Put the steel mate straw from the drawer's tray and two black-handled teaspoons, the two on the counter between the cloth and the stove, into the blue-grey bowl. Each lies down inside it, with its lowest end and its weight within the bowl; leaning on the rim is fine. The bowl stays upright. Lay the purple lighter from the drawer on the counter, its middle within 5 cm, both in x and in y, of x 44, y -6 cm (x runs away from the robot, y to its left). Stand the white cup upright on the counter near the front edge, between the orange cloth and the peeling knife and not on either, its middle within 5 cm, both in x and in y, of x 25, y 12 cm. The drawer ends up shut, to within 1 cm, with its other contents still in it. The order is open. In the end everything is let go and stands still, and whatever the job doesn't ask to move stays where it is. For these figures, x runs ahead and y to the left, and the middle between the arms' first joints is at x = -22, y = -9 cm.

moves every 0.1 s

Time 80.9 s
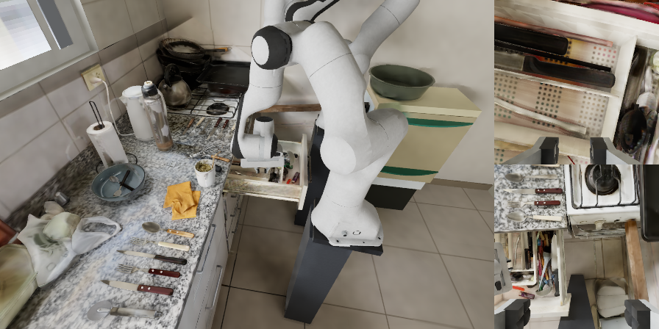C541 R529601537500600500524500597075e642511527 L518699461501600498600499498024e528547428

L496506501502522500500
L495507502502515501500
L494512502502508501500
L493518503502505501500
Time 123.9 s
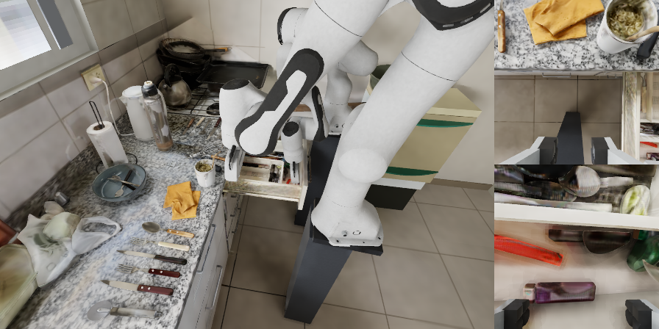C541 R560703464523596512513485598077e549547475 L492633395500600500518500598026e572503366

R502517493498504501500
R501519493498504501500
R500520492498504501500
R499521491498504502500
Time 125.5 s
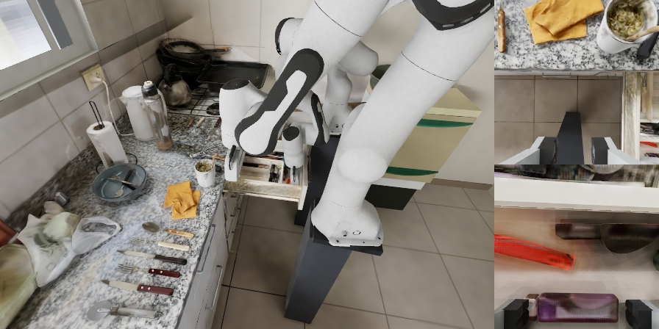C541 R561709461523597509517487598077e547554472 L492633395500600500518500598026e572503366

R499501503
R499501503
R499501503
R499501503
R499501503
R499501503
R499501502
R498495503
R497489503
R496483503
R495477503
R496477503501500500495
R497477503501500500495
R498478503501500500493
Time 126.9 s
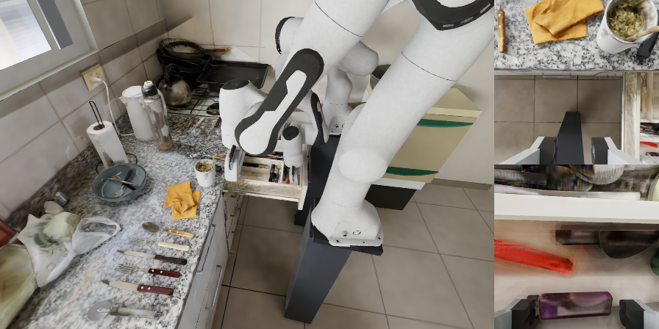C541 R560708462522597509517487598068e548553472 L492633395500600500518500598026e572503366

R500478503501500499493
R500479503501499499493
R501479503501499499493
R499479500500499500493
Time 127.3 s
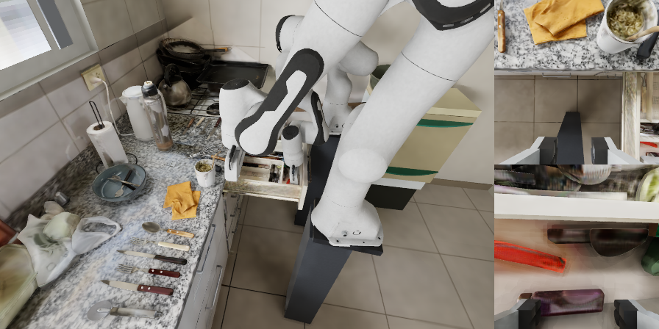C541 R561707463523597511517485597053e548551472 L492633395500600500518500598026e572503366

R498482497498499500493
R496486494498499501493
R496492495498499501493
R497498497499499500493
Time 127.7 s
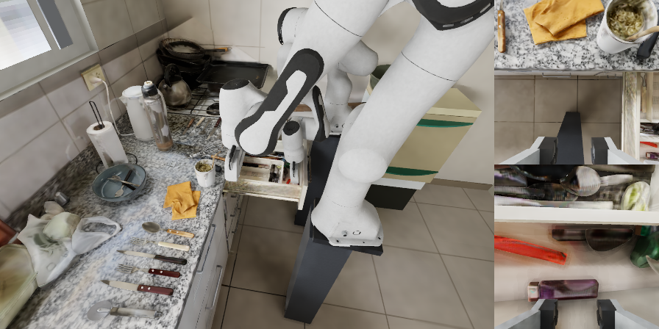C541 R560702463522597510518486597034e549547475 L492633395500600500518500598026e572503366

R499502498499499500505
R500505499
R500505499
R500505499
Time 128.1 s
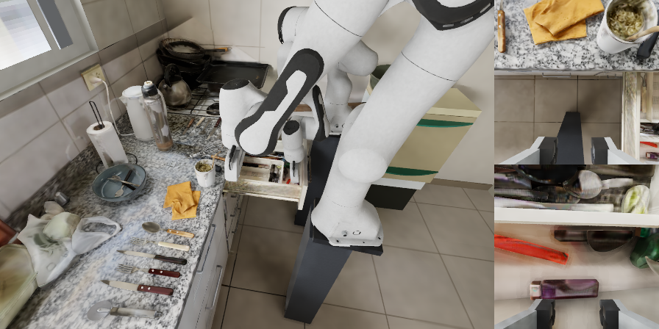C541 R560701462522597510517486598035e549546475 L492633395500600500518500598026e572503366

R500505499
R500505499
R500505499
R503504506504499499500
R505503513507498498500
R506501519511498498500
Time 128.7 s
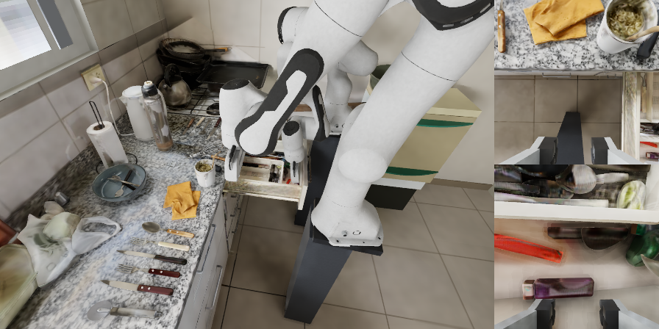C541 R561702464524596513516483597035e549546475 L492633395500600500518500598026e572503366

R506499522513497499500
R504499518511497500500
R501498513510498501500
R500498508507499501500
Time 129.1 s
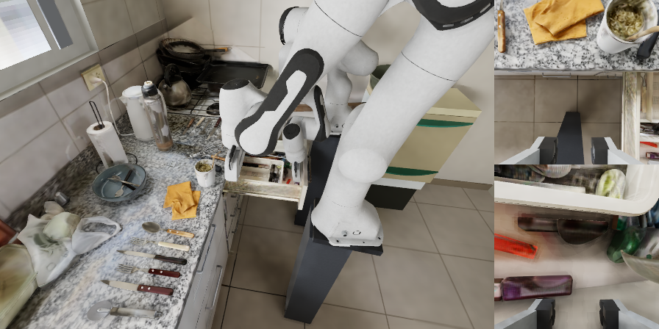C541 R564703469526594522512474596035e551546473 L492633395500600500518500598026e572503366

R498499506505500502500
R496503504504501502500
R496507504504501502500
R497507503503501502500
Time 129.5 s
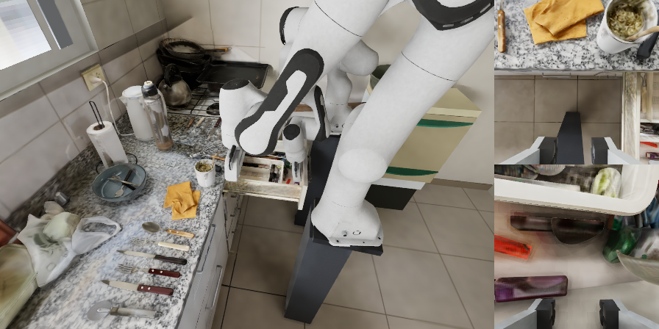C541 R564703470527594523511473596035e551546473 L492633395500600500518500598026e572503366

R497509502503501502500
R497511500503501502500
R496512500503501503500
R496512499502501503500
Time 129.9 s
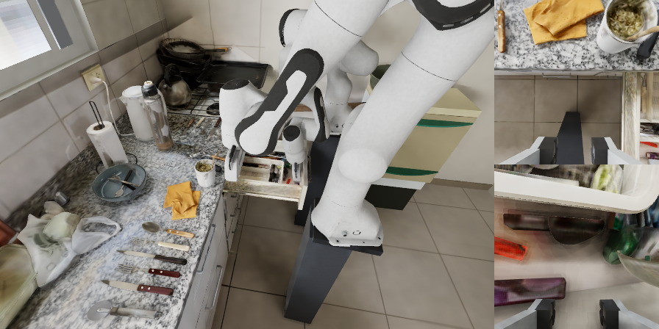C541 R564704471527593524511472595035e551548472 L492633395500600500518500598026e572503366

R496512499502501503500
R496511499502501503500
R496511499502502503500
R496511499501502503500
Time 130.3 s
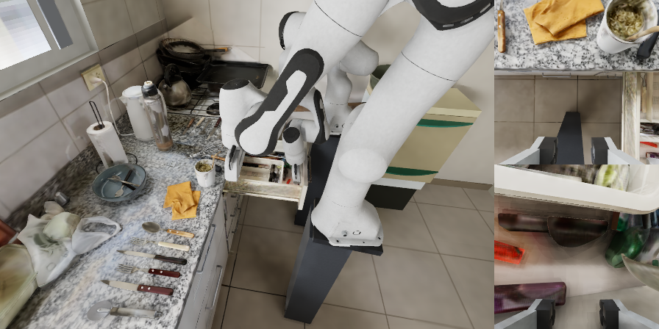C541 R564706471527593525511471595035e550550471 L492633395500600500518500598026e572503366

R496510498501502503500
R496508498501502503500
R496506498501502503500
R496505498501502503500
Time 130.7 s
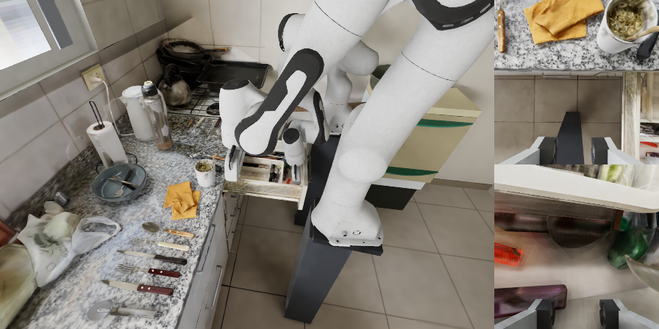C541 R564707471527593525511471595035e550551470 L492633395500600500518500598026e572503366

R496505498501502503500
R496505498501502503500
R496505498501501503500
R497505499
R497504499
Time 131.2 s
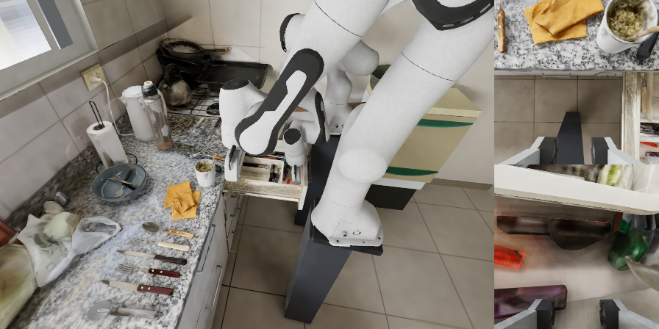C541 R564707471525593526512471595035e552551469 L492633395500600500518500598026e572503366

R498504499
R498504499
R498504499
R498504499
R498504499
R498504499
R498504499
R498504499
R498504503501501500500
R499503507
R500502511502501500500
R501502514503501500500
R501502515503501500500
R501501518504501499500
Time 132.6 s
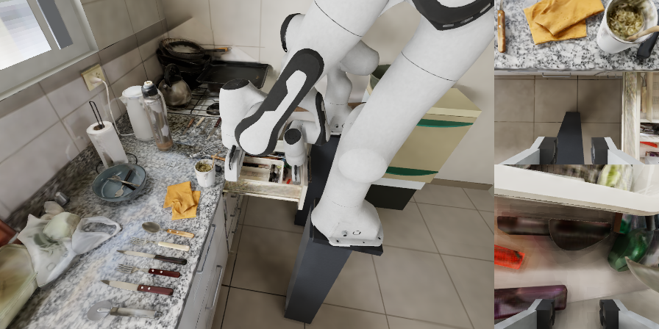C541 R564707471524593526512471595035e552551468 L492633395500600500518500598026e572503366

R502501520504501499500
R503501522505501499500
R503501523504500498500
R504501522504498498500
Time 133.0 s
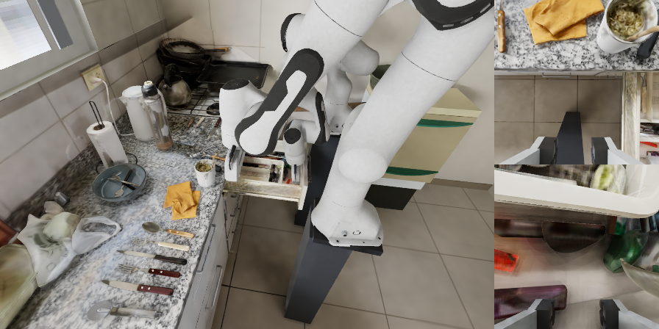C541 R563707472524593527512470595035e552551468 L492633395500600500518500598026e572503366

R506501520503497498500
R508501519503496497500
R508501518502496497500
R508501517502496497500
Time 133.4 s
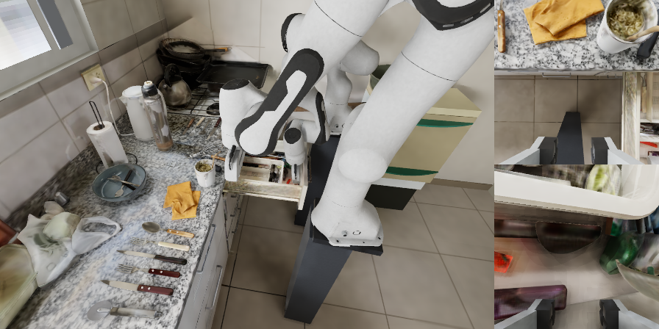C541 R563707473524593528511469595035e553551468 L492633395500600500518500598026e572503366

R508501516502497497500
R507501515502497497500
R507501514502497497500
R507501514502497497500
R507501513502498497500
R507501513502498497500
R507501512502498498500
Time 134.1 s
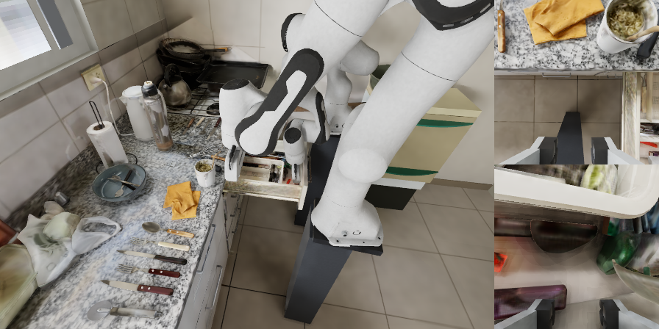C541 R564707474524593528510469595035e553551468 L492633395500600500518500598026e572503366

R507501512502498498500
R506501511502498498500
R505502509501498498500
R505502508501498498500
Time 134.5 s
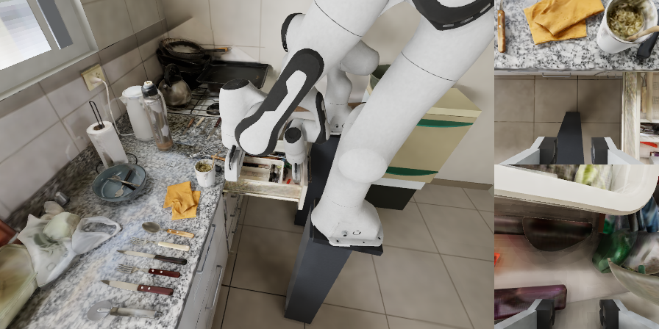C541 R564707475524593529510468594035e553550468 L492633395500600500518500598026e572503366

R504502508501498498500
R504502508501498498500
R504502508501498498500
R504502508
R504502508
R504502508
R504502508
R504502508
R504502508
R501495504
R498489501
R495482498
R491476495
R491476495501498498530
R492478493500499499530
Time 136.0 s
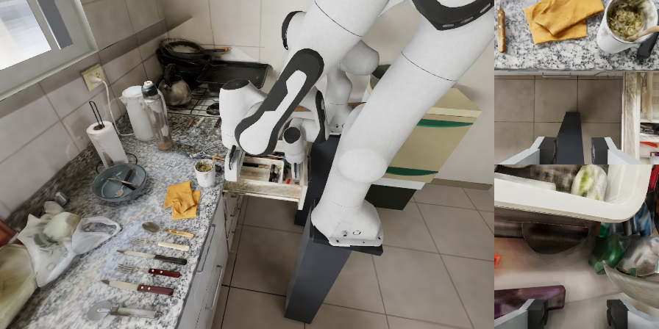C541 R563706475525592530509467594056e553549468 L492633395500600500518500598026e572503366

R494480494499499499519
R497483495
R498484497
R499485497
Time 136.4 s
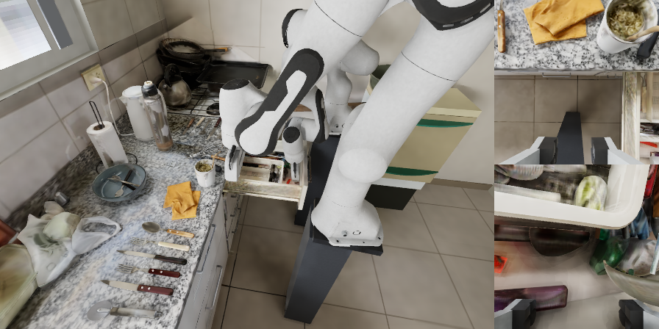C541 R562704475525592531508467594066e553547469 L492633395500600500518500598026e572503366

R498485497
R498489491496501500500
R499493487493502501500
R500499483491504502512
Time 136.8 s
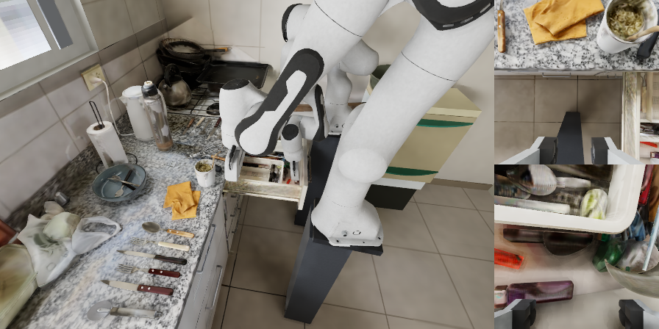C541 R561701472525593527509470595068e553544472 L492633395500600500518500598026e572503366

R501504480489504502512
R501507479488505503508
R502509479488506503500
R503511483490505502500
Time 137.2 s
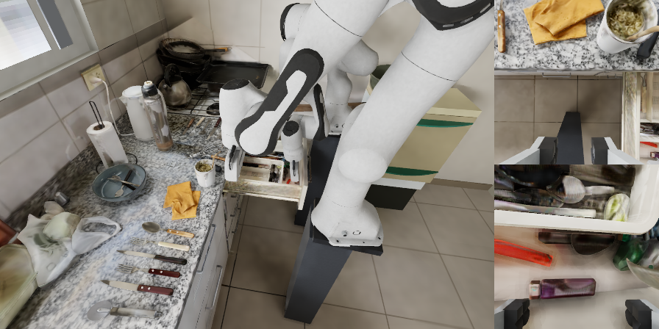C541 R560700466523596516513480597077e551544474 L492633395500600500518500598026e572503366

R504514486491505501500
R505517491494504501500
R506520493496504500500
R507523496498503500500
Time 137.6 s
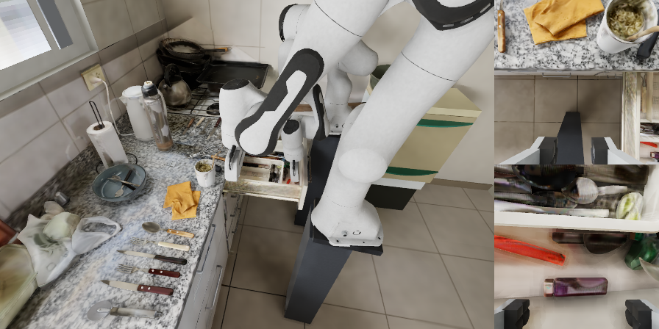C541 R560700463522597511515485598077e550545475 L492633395500600500518500598026e572503366

R507525496498503500500
R506525495498503500500
R505526495
R504527494
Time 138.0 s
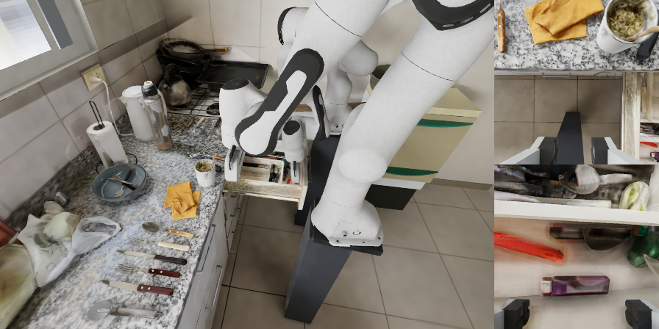C541 R561702463523597510515486598077e549547474 L492633395500600500518500598026e572503366

R503527494
R502525494
R502522494
R502520495
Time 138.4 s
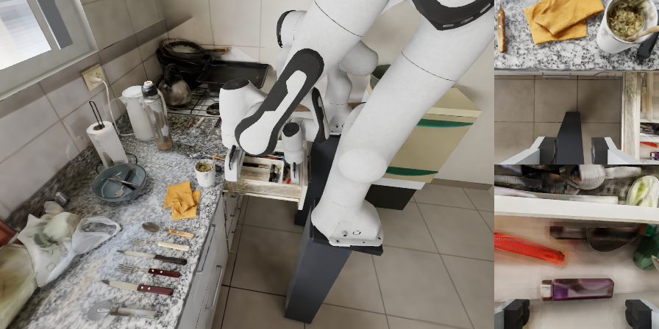C541 R561704463523597510515486598077e548549474 L492633395500600500518500598026e572503366

R502519495
R503518495
R504517497
R505515499
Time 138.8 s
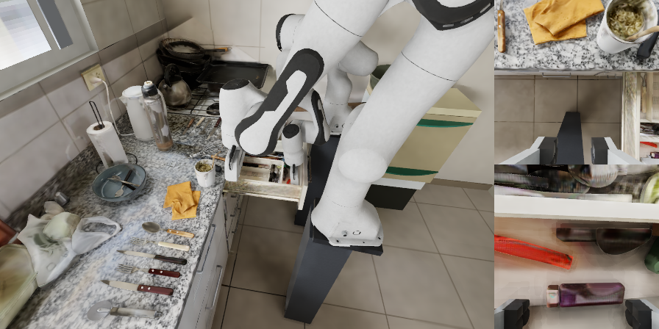C541 R561707461523597508516488598077e548551472 L492633395500600500518500598026e572503366

R504511502
R502505503
R499500503
R497496503
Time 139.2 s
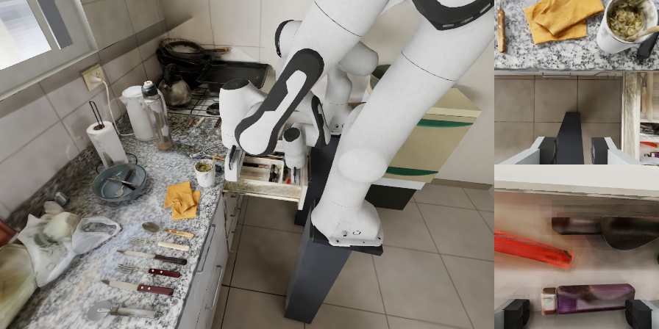C541 R562710462523597509517487598077e547555471 L492633395500600500518500598026e572503366

R497495502
R498495501
R499495500
R499495500
R499495500
R499495500
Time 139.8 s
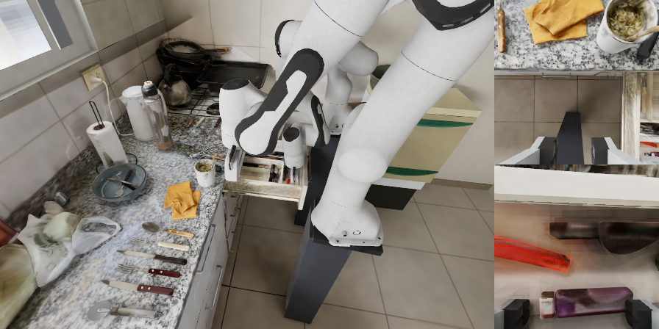C541 R562710462523597509518487598077e547555471 L492633395500600500518500598026e572503366

R500495500
R501496501
R502497502
R503497503
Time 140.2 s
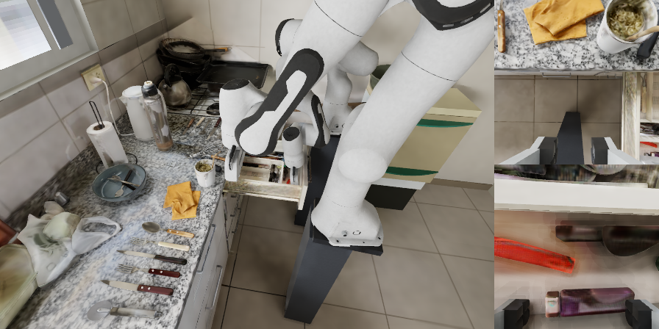C541 R561709461522597508517488598077e548554471 L492633395500600500518500598026e572503366

R503498503
R502498502
hold
hold
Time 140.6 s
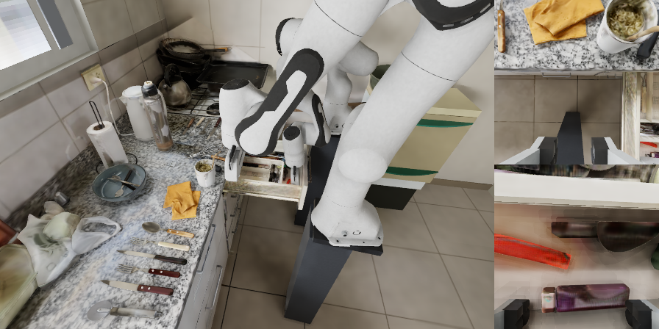C541 R562709462523597509517487598077e548554471 L492633395500600500518500598026e572503366

hold
hold
hold
hold
R500501500500500500489
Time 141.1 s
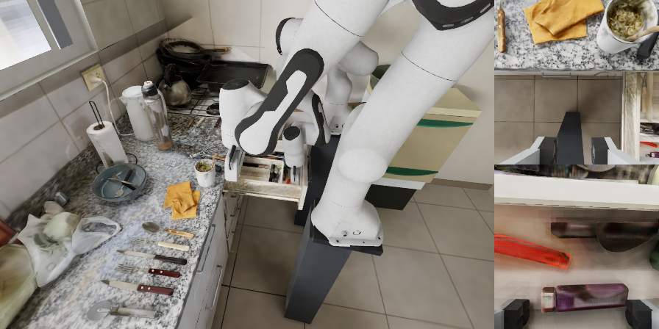C541 R562708462523597509517487598073e548553471 L492633395500600500518500598026e572503366

R500501500500500500489
hold
R500501500500500500507
hold
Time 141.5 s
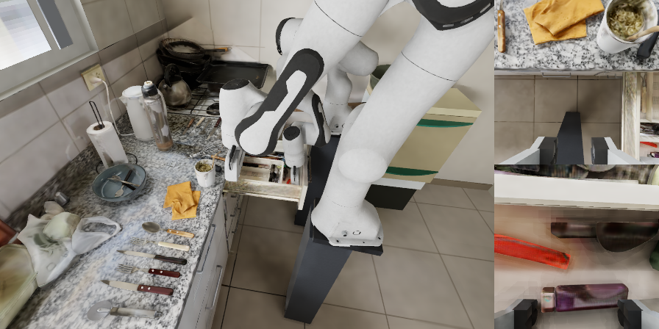C541 R562708462523597509517487598064e548553471 L492633395500600500518500598026e572503366

hold
hold
R500501500500500500513
R500501500500500500513
R500501500500500500509
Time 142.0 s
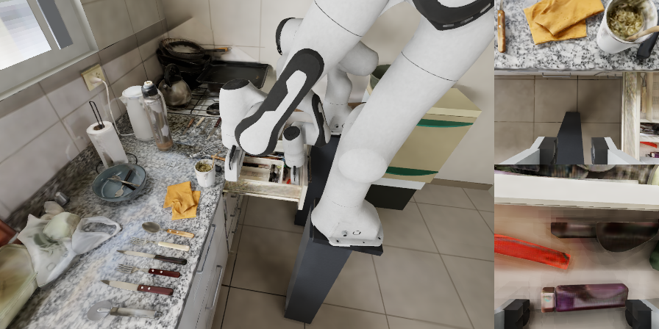C541 R562708462523597509517487598076e548553471 L492633395500600500518500598026e572503366

hold
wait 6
R500501500500500500495
R500501500500500500495
R500501499500500500492
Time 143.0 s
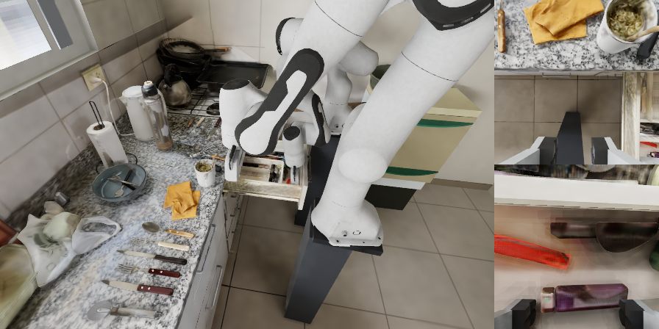C541 R562708462523597509517487598067e548553471 L492633395500600500518500598026e572503366

hold
hold
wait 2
R499501500500500500510
R499501500500500500510
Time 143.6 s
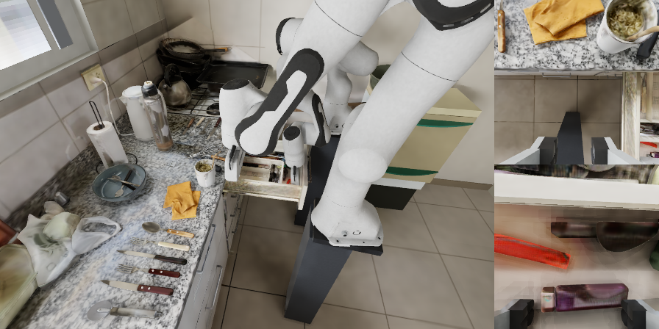C541 R562708462523597509517487598073e548553471 L492633395500600500518500598026e572503366

R499501500500500500508
hold
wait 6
R500501500500500500495
R501501500500500500495
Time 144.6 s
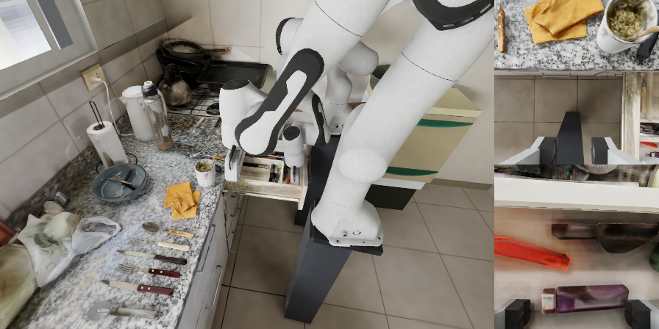C541 R561708462523597509517487598071e548553471 L492633395500600500518500598026e572503366

R501501500500500500492
hold
hold
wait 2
R501501500500500500510
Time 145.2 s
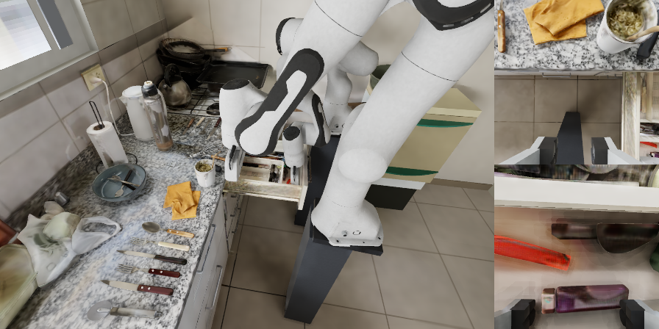C541 R562709462523597509517487598069e548553471 L492633395500600500518500598026e572503366

R501501500500500500510
R500500500500500500508
hold
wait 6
R500500500500500500495
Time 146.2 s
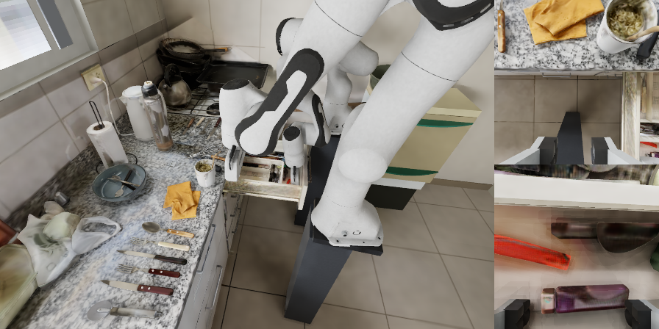C541 R562709462523597509517487598076e548554471 L492633395500600500518500598026e572503366

R500500500500500500495
R500500500500500500492
hold
hold
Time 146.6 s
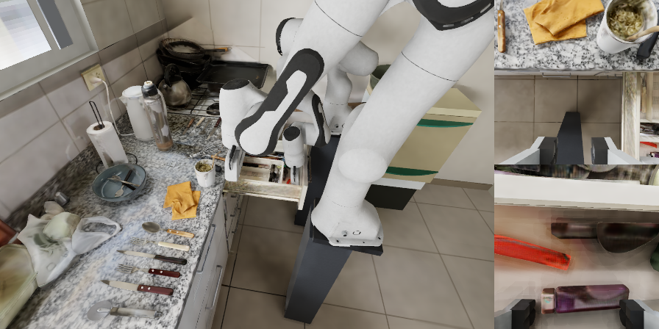C541 R562709462523597509517487598067e548554471 L492633395500600500518500598026e572503366

hold
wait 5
R500500500500500500511
R500500500500500500511
R500500500500500500508
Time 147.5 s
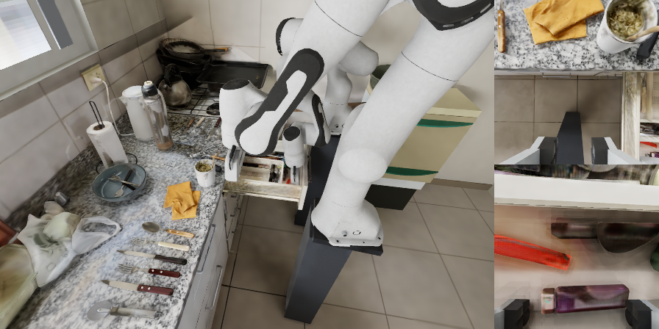C541 R562709462523597509517487598077e548554471 L492633395500600500518500598026e572503366

hold
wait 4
R500500500500500500495
R500500500500500500495
R500500500500500500492
